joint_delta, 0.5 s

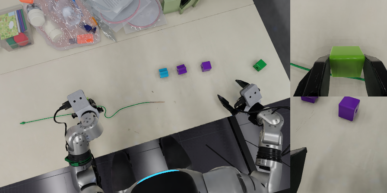R joints 18 -43 -33 2 28 12 53, 238 -328 61, 84 31 -44, 36 -93 5, 80. L joints -33 23 -1 -12 -86 70 76, 340 160 52, 66 14 -74, 20 -98 0, 29. Camera 126 11 857, 21 -7 -97, -29 -96 0

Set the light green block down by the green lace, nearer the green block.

L392349396630614402545471
